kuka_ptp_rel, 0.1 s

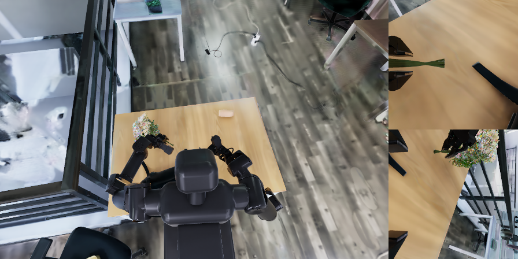R joints 12 -28 19 -126 -18 39 11, 427 -80 213, 68 57 -46, 64 -77 -1, 107. L joints -17 37 -32 -87 -54 -15 -55, 502 190 121, 41 -29 -86, -66 56 -50, 22. Camera -156 6 1469, 48 -2 -88, -6 -100 -1

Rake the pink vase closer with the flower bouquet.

R: PTP_REL {A1 -0.71, A2 0.38, A3 0.63, A4 0.81, A5 0.30, A6 -0.14, A7 0.06}
L: PTP_REL {A1 -0.73, A2 -0.66, A3 -0.29, A4 0.52, A5 0.06, A6 -0.08, A7 -0.41}
L: GRIP(0.0)
